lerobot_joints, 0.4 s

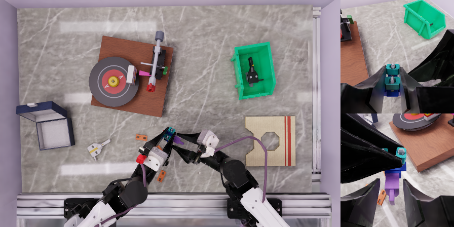R joints 34 86 25 53 -26 15, 270 -15 135, 48 87 -13, 81 -49 -31, 38. L joints -52 83 32 42 -20 -10, 296 8 165, 84 -52 -12, -51 -85 13, 21. Camera 359 1 856, 0 1 -100, 0 -100 -1
{"right_j1.pos": 34.4, "right_j2.pos": 86.2, "right_j3.pos": 24.9, "right_j4.pos": 52.8, "right_j5.pos": -25.8, "right_j6.pos": 15.2, "right_grip.pos": 44, "left_j1.pos": -52.3, "left_j2.pos": 82.9, "left_j3.pos": 32.2, "left_j4.pos": 42.5, "left_j5.pos": -20.3, "left_j6.pos": -10.2, "left_grip.pos": 24}

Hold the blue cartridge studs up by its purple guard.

{"right_j1.pos": 34.5, "right_j2.pos": 87.4, "right_j3.pos": 25.0, "right_j4.pos": 54.7, "right_j5.pos": -25.3, "right_j6.pos": 15.1, "right_grip.pos": 45, "left_j1.pos": -52.3, "left_j2.pos": 82.9, "left_j3.pos": 32.2, "left_j4.pos": 42.5, "left_j5.pos": -20.3, "left_j6.pos": -10.2, "left_grip.pos": 0}
